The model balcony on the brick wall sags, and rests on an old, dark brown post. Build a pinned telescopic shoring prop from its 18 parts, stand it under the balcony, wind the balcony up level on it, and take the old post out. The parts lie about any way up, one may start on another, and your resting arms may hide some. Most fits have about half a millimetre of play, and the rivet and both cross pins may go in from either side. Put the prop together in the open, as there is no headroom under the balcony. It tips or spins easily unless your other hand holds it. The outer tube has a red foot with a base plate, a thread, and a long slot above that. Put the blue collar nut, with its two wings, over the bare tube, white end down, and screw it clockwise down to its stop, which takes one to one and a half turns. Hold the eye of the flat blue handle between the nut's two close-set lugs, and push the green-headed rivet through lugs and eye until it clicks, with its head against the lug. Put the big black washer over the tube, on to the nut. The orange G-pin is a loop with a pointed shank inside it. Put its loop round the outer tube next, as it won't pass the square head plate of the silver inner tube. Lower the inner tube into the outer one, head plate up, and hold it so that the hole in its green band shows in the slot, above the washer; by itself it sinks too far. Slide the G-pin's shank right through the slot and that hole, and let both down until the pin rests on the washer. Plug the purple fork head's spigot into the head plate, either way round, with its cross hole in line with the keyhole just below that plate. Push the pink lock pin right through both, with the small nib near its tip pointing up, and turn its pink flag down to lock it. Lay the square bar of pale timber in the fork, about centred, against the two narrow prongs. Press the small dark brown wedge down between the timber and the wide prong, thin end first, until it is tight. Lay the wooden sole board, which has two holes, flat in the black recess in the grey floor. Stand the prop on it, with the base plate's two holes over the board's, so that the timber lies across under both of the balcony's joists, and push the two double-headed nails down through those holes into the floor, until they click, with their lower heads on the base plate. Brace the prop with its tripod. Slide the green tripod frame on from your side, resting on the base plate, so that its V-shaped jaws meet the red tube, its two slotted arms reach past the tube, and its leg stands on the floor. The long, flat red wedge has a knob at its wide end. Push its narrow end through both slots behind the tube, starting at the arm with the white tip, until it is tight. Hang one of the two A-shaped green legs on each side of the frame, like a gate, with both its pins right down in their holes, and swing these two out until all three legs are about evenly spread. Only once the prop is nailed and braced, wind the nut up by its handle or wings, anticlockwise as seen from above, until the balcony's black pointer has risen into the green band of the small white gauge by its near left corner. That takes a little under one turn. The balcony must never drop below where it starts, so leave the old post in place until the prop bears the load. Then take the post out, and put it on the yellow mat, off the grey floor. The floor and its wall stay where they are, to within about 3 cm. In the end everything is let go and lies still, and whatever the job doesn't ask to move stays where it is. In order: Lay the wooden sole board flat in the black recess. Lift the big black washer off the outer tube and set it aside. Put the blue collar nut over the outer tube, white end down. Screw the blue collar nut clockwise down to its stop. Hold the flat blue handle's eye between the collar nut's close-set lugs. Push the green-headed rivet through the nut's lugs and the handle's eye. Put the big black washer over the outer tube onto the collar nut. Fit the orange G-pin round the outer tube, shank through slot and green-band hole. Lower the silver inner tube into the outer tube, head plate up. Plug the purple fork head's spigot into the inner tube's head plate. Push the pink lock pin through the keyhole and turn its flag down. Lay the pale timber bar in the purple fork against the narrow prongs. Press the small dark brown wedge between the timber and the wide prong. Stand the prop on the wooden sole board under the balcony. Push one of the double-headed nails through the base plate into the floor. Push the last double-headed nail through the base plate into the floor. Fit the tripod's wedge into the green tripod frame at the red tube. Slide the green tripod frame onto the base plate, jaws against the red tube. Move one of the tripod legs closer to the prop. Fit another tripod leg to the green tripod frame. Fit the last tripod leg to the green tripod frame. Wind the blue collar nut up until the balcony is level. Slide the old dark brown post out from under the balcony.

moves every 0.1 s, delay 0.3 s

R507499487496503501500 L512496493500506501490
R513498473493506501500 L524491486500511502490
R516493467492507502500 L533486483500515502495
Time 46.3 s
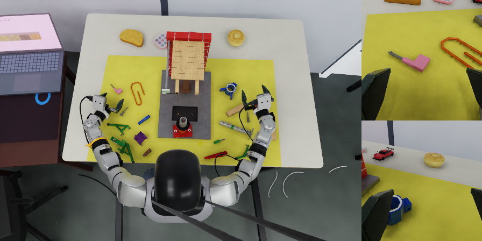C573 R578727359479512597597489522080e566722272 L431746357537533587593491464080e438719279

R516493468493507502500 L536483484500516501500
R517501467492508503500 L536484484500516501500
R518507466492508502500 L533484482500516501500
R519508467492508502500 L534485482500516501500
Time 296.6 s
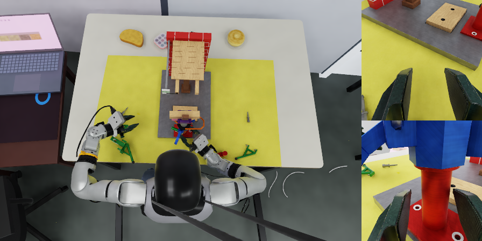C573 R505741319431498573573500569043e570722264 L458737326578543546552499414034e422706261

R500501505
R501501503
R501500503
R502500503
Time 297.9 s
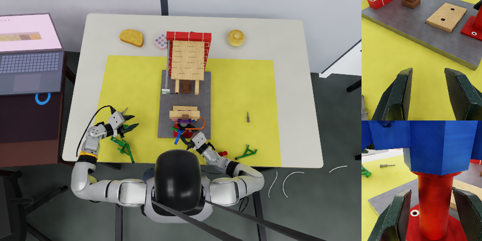C573 R504741321432499573573500568036e569723266 L458737326578543546552499414034e422706261

R500500500500500500473
R500500500500500500473
hold
hold
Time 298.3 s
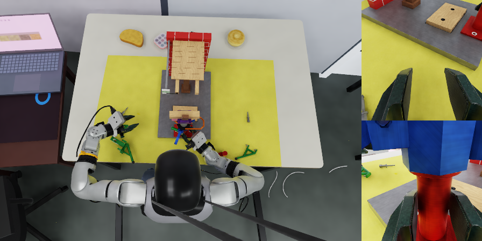C573 R504741321432499573573500568028e569723266 L458737326578543546552499414034e422706261

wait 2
R500495500
R500491500
R500486500
R500482500
R499483501502500503490
R498484501503500504490
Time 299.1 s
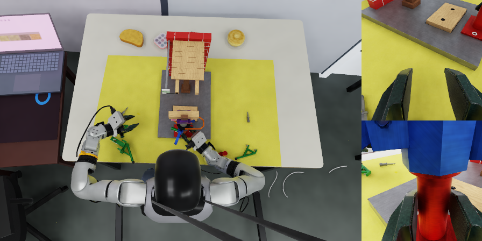C573 R504741321432501573573500568028e569722266 L458737326578543546552499414034e422706261

R498485502504500504490
R498485502504499504490
R498484502504499505490
R498485502504499505490
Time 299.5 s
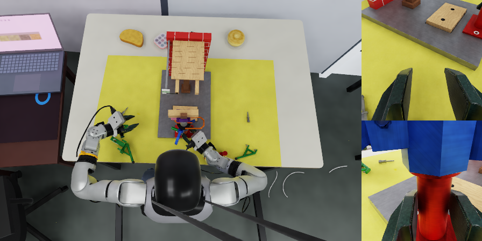C573 R505741321432505573574500568028e571720266 L458737326578543546552499414034e422706261

R498485501504500505490
R498488501503500504490
R498493500
R499497500
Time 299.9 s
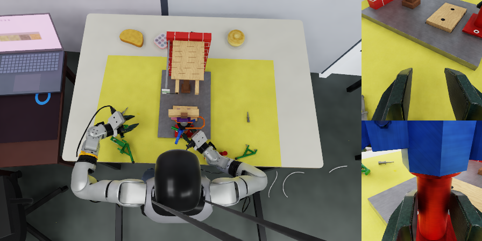C573 R505739321432503573574500568028e571720266 L458737326578543546552499414034e422706261

hold
hold
hold
hold
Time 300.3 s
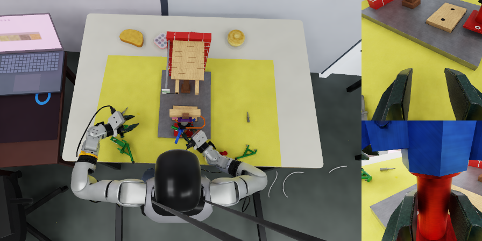C573 R504737321432500573573501568028e571720266 L458737326578543546552499414034e422706261

hold
R501500506
R502501512
R504502517
R507504519
R505504513
R504503512
R504503511
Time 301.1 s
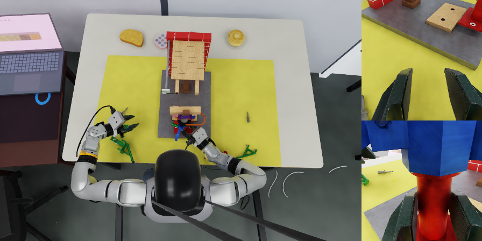C573 R504736325432499573573500568028e570720268 L458737326578543546552499414034e422706261

R504503513
R504502510
R503503509
R503503509
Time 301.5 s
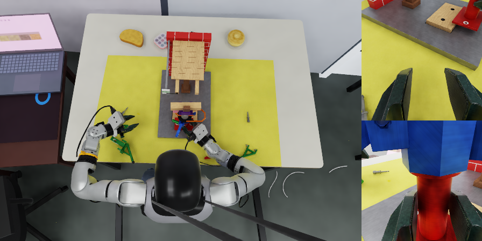C573 R505737328432500573573501568028e569720270 L458737326578543546552499414034e422706261

R504503511
R504502512
R504502509
R503501506
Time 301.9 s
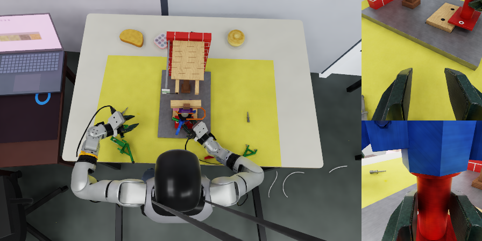C573 R505738330431500573573501569028e568721271 L458737326578543546552499414034e422706261

R503500504
R503500504
R503500504
R503500504
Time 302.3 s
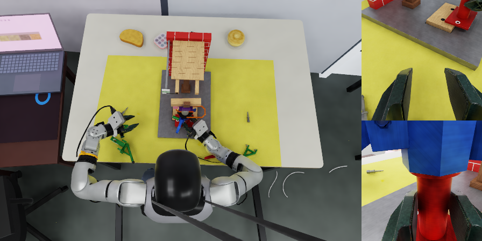C573 R505738332431500573573500569028e567721271 L458737326578543546552499414034e422706261

R502499503
hold
hold
hold
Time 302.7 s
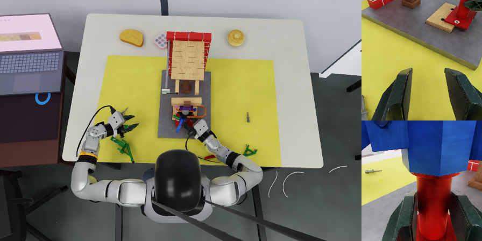C573 R506739332432500573573501568028e567721272 L458737326578543546552499414034e422706261

hold
R501501504
R501501508499501499490
R501501512
R501501512
R501503508
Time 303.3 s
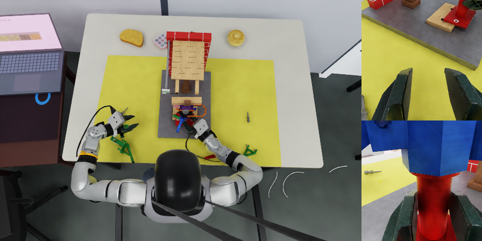C573 R506738333432500573573501568028e567721272 L458737326578543546552499414034e422706261

R502503507
R501502507
R500501508
R501501508
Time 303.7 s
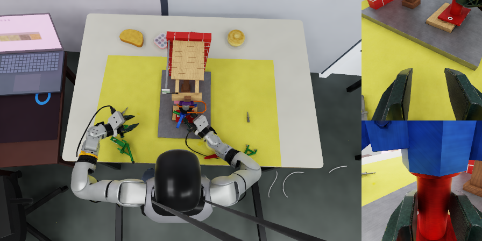C573 R506738337433500574574501567028e566721274 L458737326578543546552499414034e422706261

R501501508
R501501509
R501501506
R501501503
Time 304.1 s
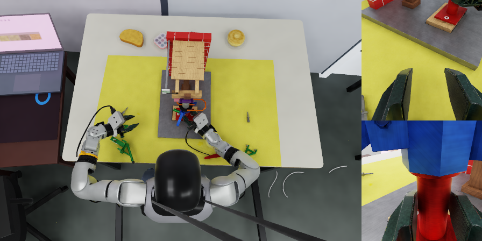C573 R506738339432500574574501568028e565721275 L458737326578543546552499414034e422706261

hold
hold
R500502501
R500504501500500500490
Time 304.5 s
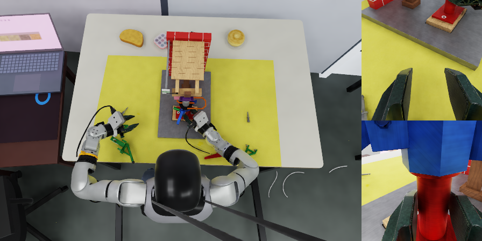C573 R506739341432501574574501568028e564721276 L458737326578543546552499414034e422706261

R500504501
R501502500
R501502500
hold
R501502500
hold
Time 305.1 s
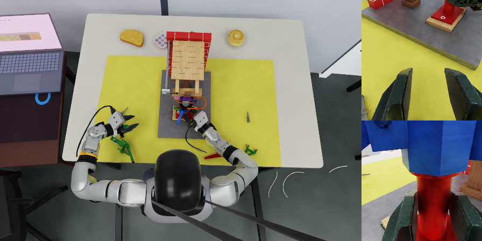C573 R506739341432500574574501568028e564722276 L458737326578543546552499414034e422706261

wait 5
R500501500500500500514
R500501500500500500512
R500502500500500500509
R500513497496500497500
R500512497496500497500
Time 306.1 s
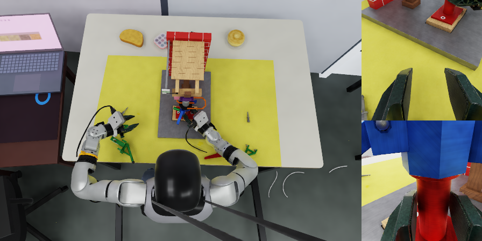C573 R506737342432497574574501568034e564722276 L458737326578543546552499414034e422706261

R500509497497499498500
R500504498
hold
hold
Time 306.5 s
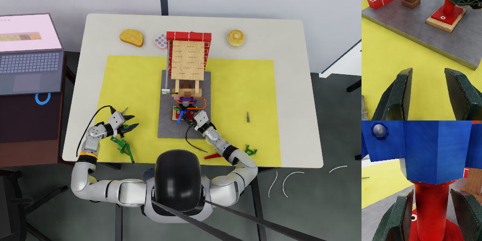C573 R506738342433498574574501567038e563722276 L458737326578543546552499414034e422706261

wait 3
R507501492 L489506503497494503505
R514502484 L477512507494489507505
R517499481503496496500 L468517510492485509500
R515496484506492492500 L465519511491484510500
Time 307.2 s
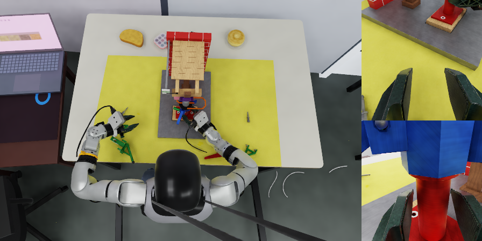C573 R506739341432499573573501568038e564722276 L458737326578543546552499414034e422706261

R512497489508488487500 L464520511490484510500
R509499493508486486500 L464520510490484511500
R509500496508486484500 L463521509490484511500
R511500498509486484500 L463521508490484511500
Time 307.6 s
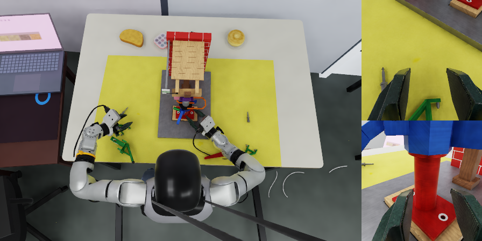C573 R513740335429503570570494571038e569718272 L448742330565554554565497424038e422704261

R512501497509486483500 L474515505493489508500
R512501498509486483500 L487510500496494504500
R513501498509487483500 L495505498498498502500
R513501499508487483500 L497503499
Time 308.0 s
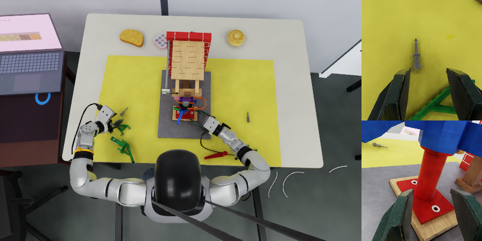C573 R516739333418511556553475581038e572714273 L437747333548566558578498437038e422704264

R515502499508487483500 L498502499
R515502499509488483500 L498502500
R516502499509488483500 L498501500
R516501500509488482500
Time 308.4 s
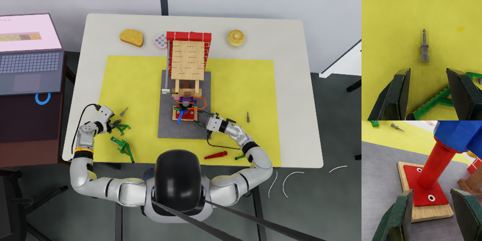C573 R520740332412523542530457585038e573710276 L435749333545568557580498440038e423704264

R517501501509488482500
R518502500509489482500
R518502500509489482500
R518502500509489482500
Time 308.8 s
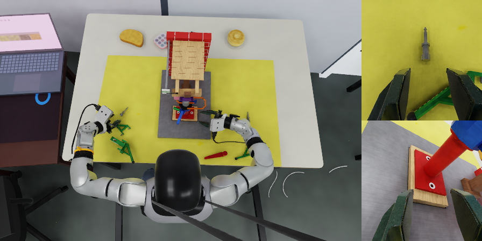C573 R524741331413538531505444583038e573707278 L434749333544569557580498440038e423704264

R518501501509489482500
R520502501509490481500
R520501501509490481500
R520502501509490481500
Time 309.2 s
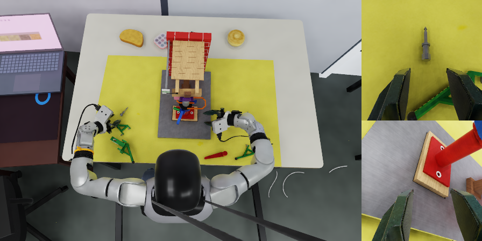C573 R528742330418553522480437575038e573704280 L434749333544569557580498440038e423704264

R520501501509490482500
R522502501509490482500
R523501502509490482500
R524499503509490482500
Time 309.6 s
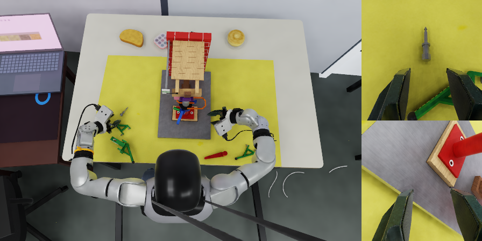C573 R534743329429568517455437564038e573700282 L434749333544569557580498440038e423704264

R526499503509490482500
R527499502509489482500
R530500501508489482500
R532499501508489482500
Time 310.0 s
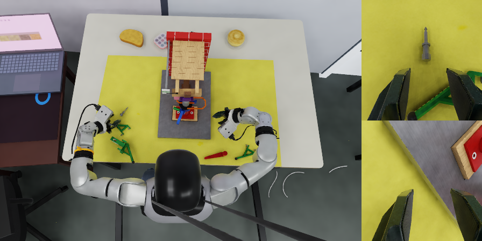C573 R542744328444581515433445550038e573697283 L434749333544569557580498440038e423704264

R534499501507489482500
R536499501507489482500
R538500501507489481500
R540500500507489481500
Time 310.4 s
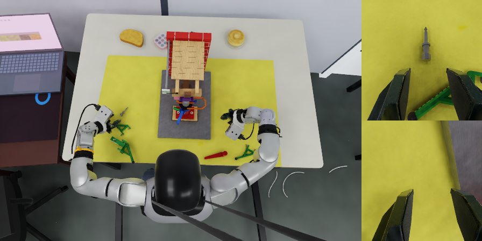C573 R552745327461591515416458533038e573695283 L434749333544569557580499440038e423704264

R537499501506489482500
R532499501505490485500
R526499501504492487500
R517499500503496492500
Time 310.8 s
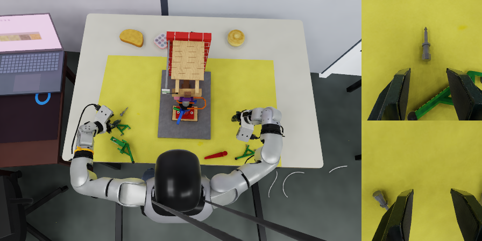C573 R563746327477596518405474519038e573693282 L434749333544569557580499440038e423704264

R513499501503497494500
R513500500502497494500
R514500500502497494500
R513500500502497495500
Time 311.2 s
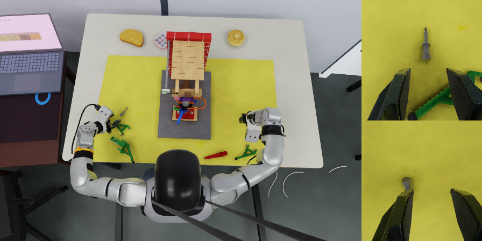C573 R572746327490597521401488507038e574691281 L434749333544569557580499440038e423704264

R512500501502498495500
R512500500502498495500
R511500500501498495500
R510500500501498496500
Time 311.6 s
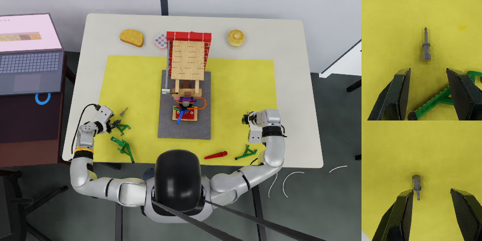C573 R575746327495597522400494502038e575690280 L434749333544569557580499440038e423704264

R507500500
R503498502
R503498501
R503499500
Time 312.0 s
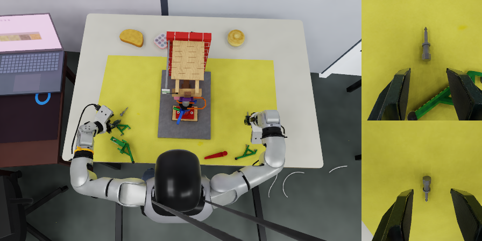C573 R578747326499597523400499499038e576690279 L434749333544569557580499440038e423704264

R503499501
R503499501
R502499500
hold
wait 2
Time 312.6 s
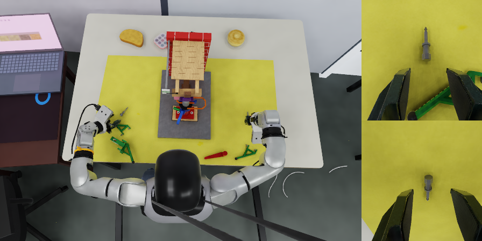C573 R579747326499597523400500498038e576690279 L434749333544569557580499440038e423704264

hold
R501506504501501500485 L503505504500500500487
R501512506501501500485 L506509508500500500487
R501516506501501500492 L506512508499499501492
R501516504 L504512506
R500512503 L503509504
